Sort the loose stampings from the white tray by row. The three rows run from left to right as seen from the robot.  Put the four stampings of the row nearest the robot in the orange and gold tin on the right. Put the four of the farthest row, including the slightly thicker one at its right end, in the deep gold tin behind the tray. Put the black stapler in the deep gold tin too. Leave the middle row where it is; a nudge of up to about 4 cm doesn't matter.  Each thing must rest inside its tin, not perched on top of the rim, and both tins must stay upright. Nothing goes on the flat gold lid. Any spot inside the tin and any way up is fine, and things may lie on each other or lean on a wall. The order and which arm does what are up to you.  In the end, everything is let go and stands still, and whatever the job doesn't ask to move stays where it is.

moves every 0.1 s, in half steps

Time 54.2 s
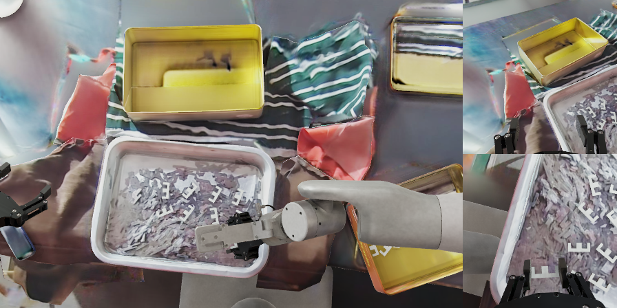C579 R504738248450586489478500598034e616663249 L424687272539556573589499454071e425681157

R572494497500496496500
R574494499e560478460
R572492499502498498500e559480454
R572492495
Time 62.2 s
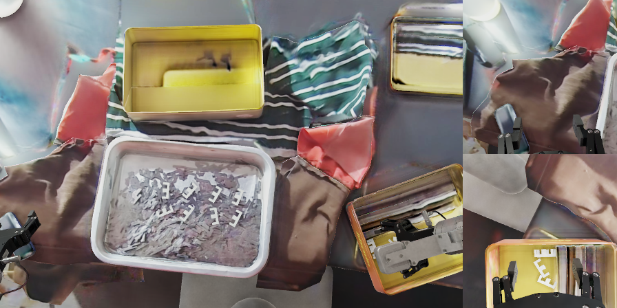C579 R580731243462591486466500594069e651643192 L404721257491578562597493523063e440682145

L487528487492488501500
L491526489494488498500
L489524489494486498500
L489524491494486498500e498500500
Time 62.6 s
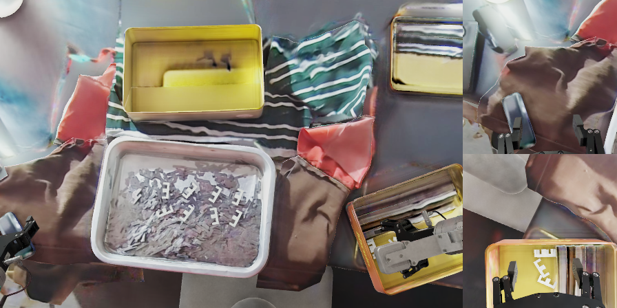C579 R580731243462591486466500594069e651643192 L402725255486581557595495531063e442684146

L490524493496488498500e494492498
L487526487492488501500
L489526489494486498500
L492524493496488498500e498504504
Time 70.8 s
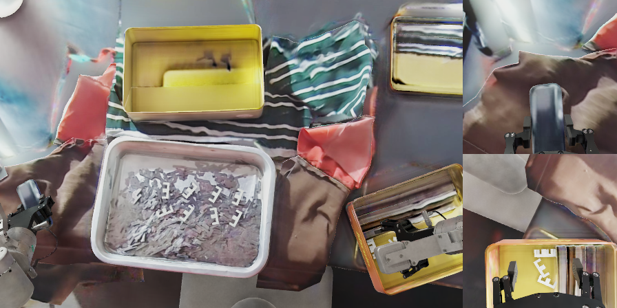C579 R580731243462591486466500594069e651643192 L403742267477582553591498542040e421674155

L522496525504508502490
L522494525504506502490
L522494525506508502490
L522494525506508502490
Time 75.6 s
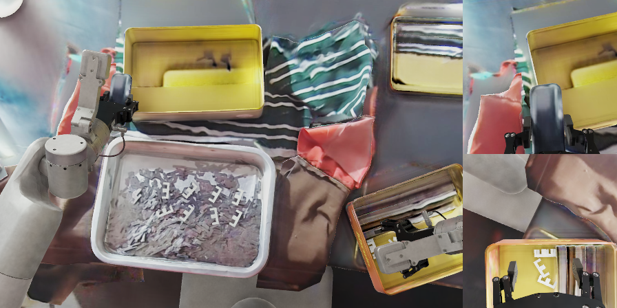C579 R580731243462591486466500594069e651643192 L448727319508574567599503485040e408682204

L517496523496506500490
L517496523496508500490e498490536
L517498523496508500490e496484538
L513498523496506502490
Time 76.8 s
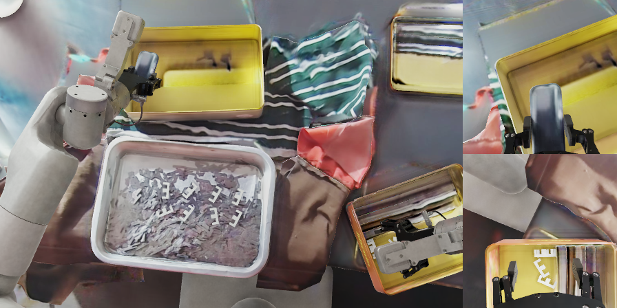C579 R580731243462591486466500594069e651643192 L460728333516580558595502470040e412680225

L513512521494506502490e502480534
L509512521496506502490
L511516519496506502490
L513520517496506502490
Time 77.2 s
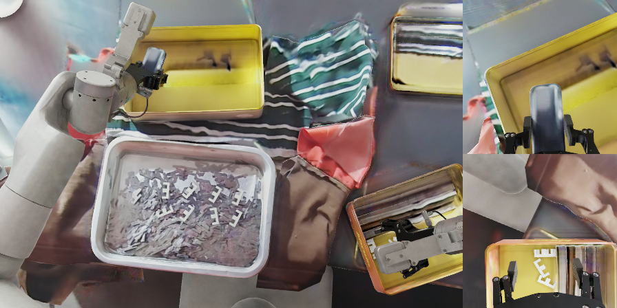C579 R580731243462591486466500594069e651643192 L462731336518582554594503466040e414678231

L513520517496506500490e506484526
L511524515494506500490e504480526
L505522514496506502490
L505522514496506502490
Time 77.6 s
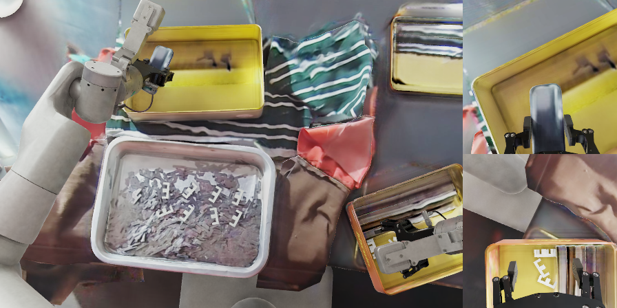C579 R580731243462591486466500594069e651643192 L465735339520584551592502461040e415676236

L507526512496506502490
L507526512496506502490
L507526512496506500490
L507526512496506500490e509486523
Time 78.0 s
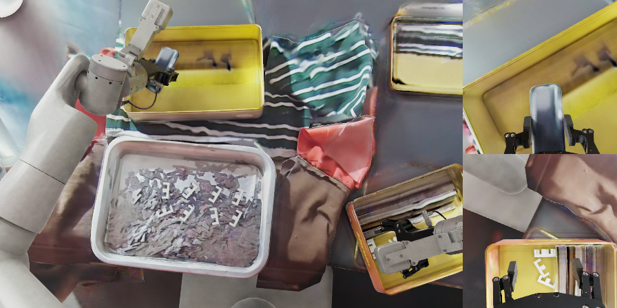C579 R580731243462591486466500594069e651643192 L467740341522585547590501456040e418675240

L505526510496506502490e509484523
L500516506
L500514506498502502490
L500518506496504500490
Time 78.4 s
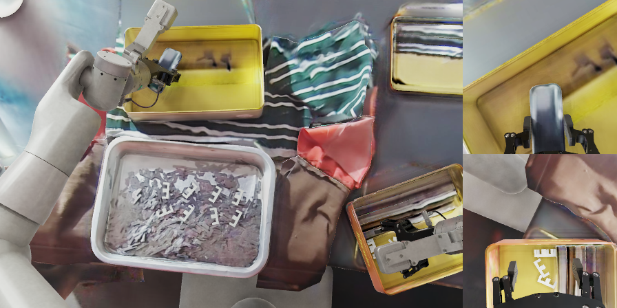C579 R580731243462591486466500594069e651643192 L468744342522587545589501454040e419674243

L502520506
L500518506498504502490
L502514504
L500512504498502500490
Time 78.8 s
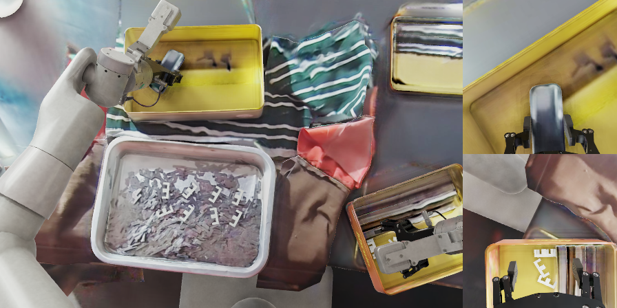C579 R580731243462591486466500594069e651643192 L469747343523588542587500451040e421674245

L500512504498502500490
L498514504498502502490e505488514
L498510504e503488512
L494504502500502502516
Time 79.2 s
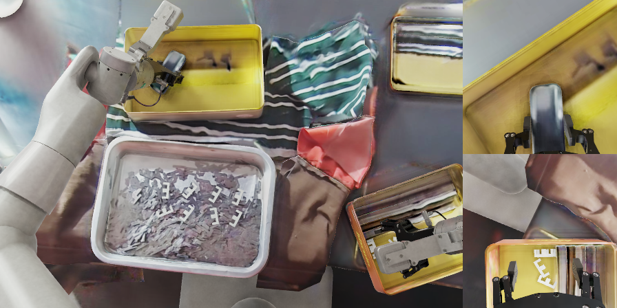C579 R580731243462591486466500594069e651643192 L469749343524588541587500450042e422672247

L496500502500500500516
L496502500500500500512
L494504500
L494504500
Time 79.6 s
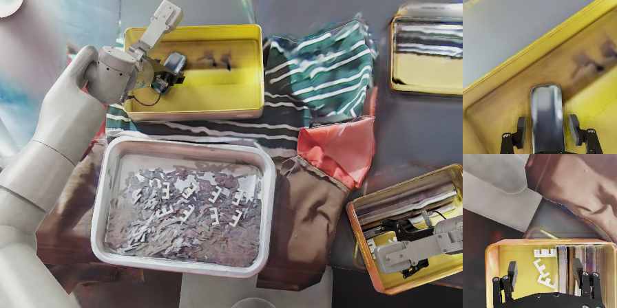C579 R580731243462591486466500594069e651643192 L469749344524588541586500450055e422672247

L496502500
hold
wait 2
L498492500
L498482500
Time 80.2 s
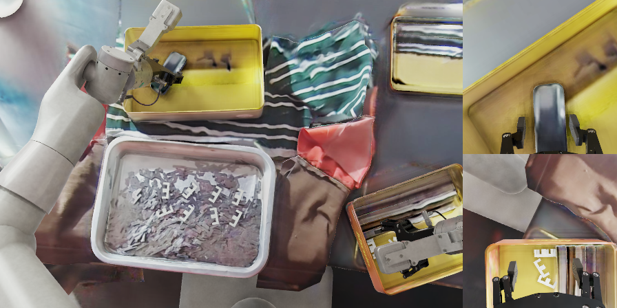C579 R580731243462591486466500594069e651643192 L468749344523588541586500450055e421672247

L502474500
L504468502
L504478502
L504490502
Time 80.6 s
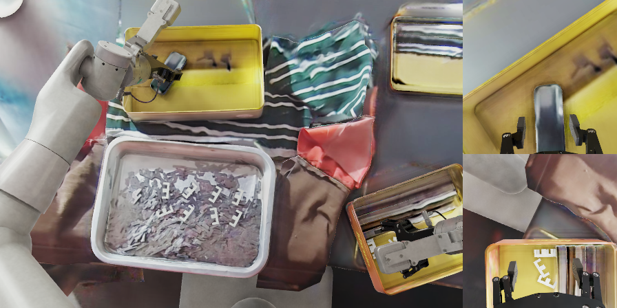C579 R580731243462591486466500594069e651643192 L468744344524588541586500450055e421670246

hold
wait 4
L500498494498498500500
L501494490
L501488484498496500500
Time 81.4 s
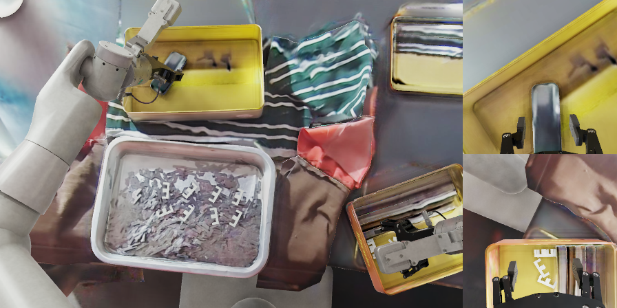C579 R580731243462591486466500594069e651643192 L469743342523588541587500451055e420670246

L499484480498496502500
L499484478498496502500
L501482478496496500500
L501482478496496500469e486484493
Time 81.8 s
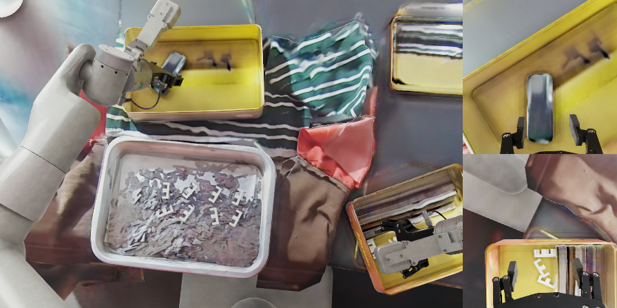C579 R580731243462591486466500594069e651643192 L469739338521590539589499454050e418670244

L499482480498494500469e484480493
L497484480498496502479
L499484478498496502494
L500484476498496502500
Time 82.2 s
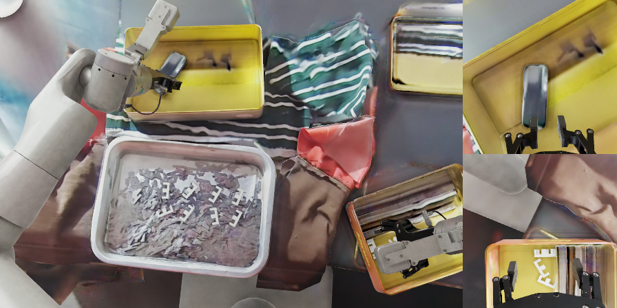C579 R580731243462591486466500594069e651643192 L469736333519590538590499457024e415668242

L500486476496496500500e486482493
L500486476496496500500e486476495
L495486478498496504500
L498488476498496502500
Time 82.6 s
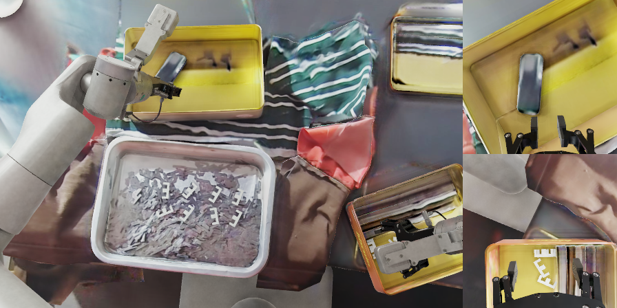C579 R580731243462591486466500594069e651643192 L469733328517591537592499460024e413665240

L500490474498496500500
L498490474498496500500e485478491
L500492472498494500500e486474493
L496492474498494504500
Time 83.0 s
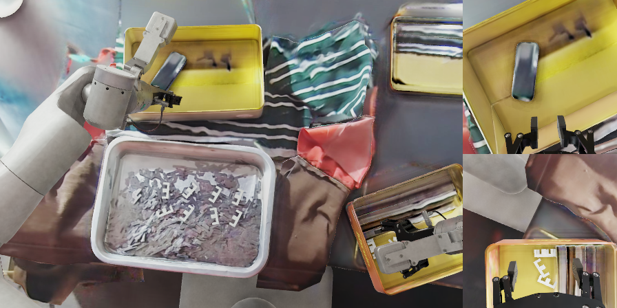C579 R580731243462591486466500594069e651643192 L469731323515592536593498464024e410662238

L498494474496496502500
L500496474496496500500
L498496474
L500498472498496502500
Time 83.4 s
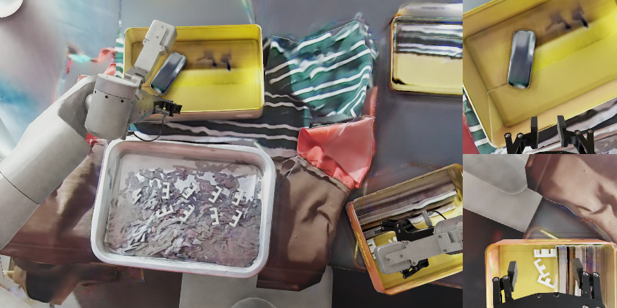C579 R580731243462591486466500594069e651643192 L469729317514593534594498467024e409660236

L498502470496494502500
L500504470496496500500e492482493
L498504470496496500500e490480493
L498500472498494502500
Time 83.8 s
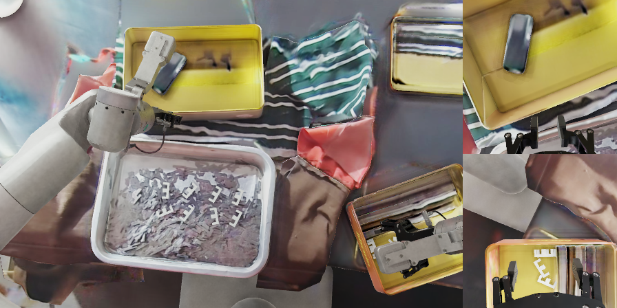C579 R580731243462591486466500594069e651643192 L469730311512594532595498470024e407658235

L500502472498494502500
L500506472
L498508470496496502500
L498508470496494502500
